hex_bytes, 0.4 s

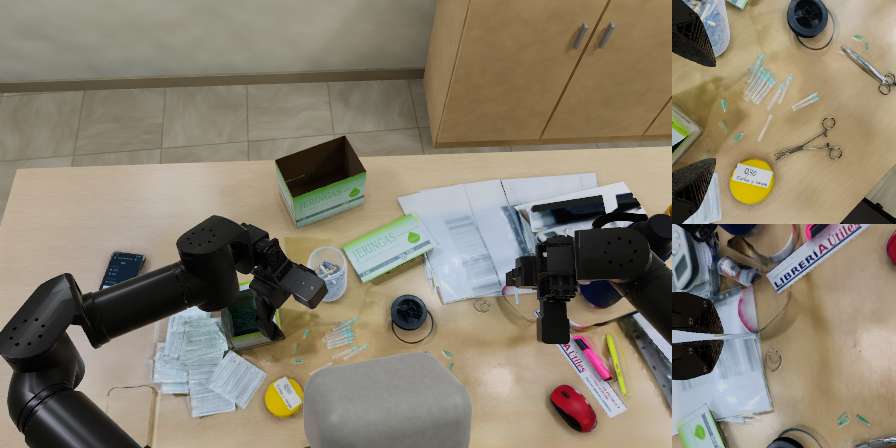R 365 1064 457, 0 96 29, -100 -1 4, 5. L -80 1066 375, 27 94 -20, -60 0 -80, 92. Camera 1196, -1 87 49, 100 1 0

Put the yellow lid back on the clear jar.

79DA427B38077DE7F7FFF83595A8EF82A770785010
